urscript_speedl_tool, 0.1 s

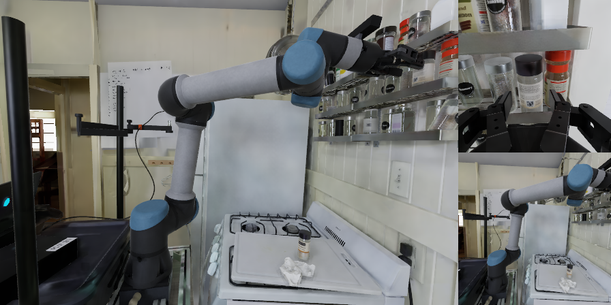R 471 -216 522, 99 17 4, 4 0 -100, 49. Camera 461, 0 7 100, 100 -4 0

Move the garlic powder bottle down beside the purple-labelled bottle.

speedl(in_tool([0.011, -0.003, 0.044, 0.00, 0.00, 0.00]), a=5)
rq_move(107)
